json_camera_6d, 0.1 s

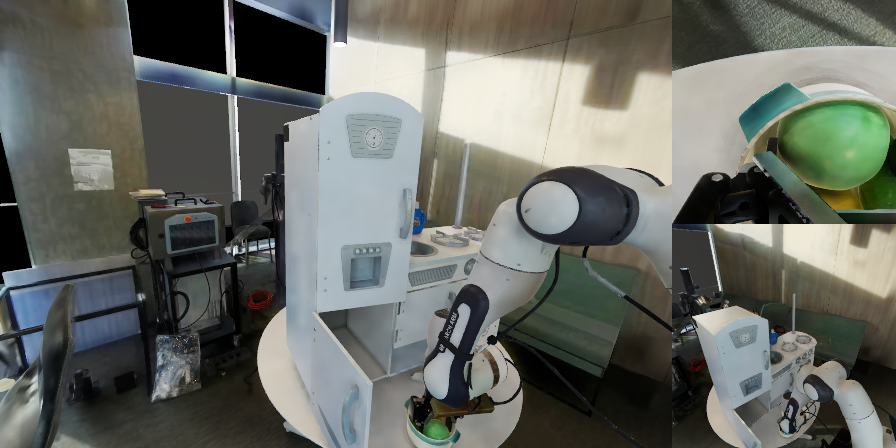R 261 544 742, -3 97 25, -99 0 -11, 75. Camera 747, 3 -97 -24
{"arm": {"position": [0.261, 0.544, 0.742], "rotation": [0.109, 0.247, -0.963, -0.994, -0.002, -0.113], "gripper": 0.075}}

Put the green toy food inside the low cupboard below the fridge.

{"arm": {"position": [0.260, 0.550, 0.745], "rotation": [0.101, 0.257, -0.961, -0.994, -0.007, -0.107], "gripper": 0.035}}
